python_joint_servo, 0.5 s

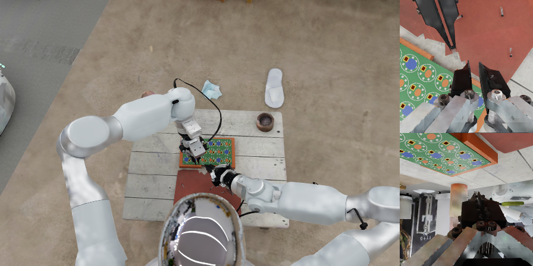R joints 20 37 -85 121 -105 7 -24, 449 5 417, 55 61 -57, -76 64 -5, 2. L joints -45 -71 96 -74 -36 -21 69, 458 37 419, -30 -18 -94, -51 86 -1, 10. Camera -29 -4 1602, 46 3 -89, 5 -100 -1
right.servo_j([0.356, 0.645, -1.490, 2.105, -1.827, 0.131, -0.427])
right.gripper.move(0.002)
left.servo_j([-0.783, -1.233, 1.670, -1.286, -0.636, -0.358, 1.213])
left.gripper.move(0.010)

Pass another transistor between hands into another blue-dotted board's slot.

right.servo_j([0.537, 0.697, -1.503, 1.975, -1.857, 0.364, -0.141])
right.gripper.move(0.000)
left.servo_j([-0.880, -1.251, 1.706, -1.518, -0.353, -0.408, 1.086])
left.gripper.move(0.009)
